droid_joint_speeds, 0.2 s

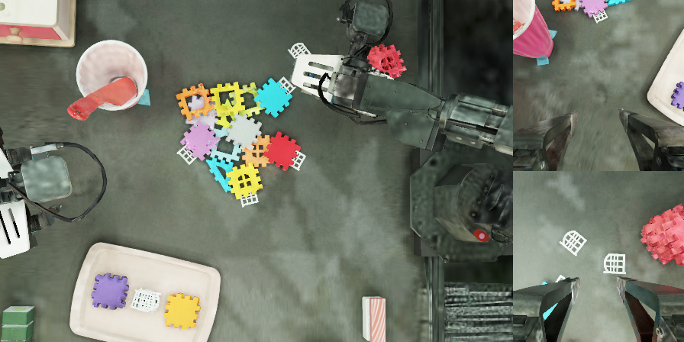R joints -28 1 41 -24 42 92, 201 -214 56, 31 -1 -95, -20 -98 -6, 40. L joints -2 -24 56 12 37 -28, 20 204 105, 11 -37 -92, -95 -30 1, 51. Camera 13 3 840, 4 -13 -99, 0 -99 13

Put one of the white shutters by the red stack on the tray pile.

[-0.09, 0.05, 0.01, -0.01, -0.05, -0.01, 0.22, 0.00, 0.00, 0.00, 0.00, 0.00, 0.00, 0.00]
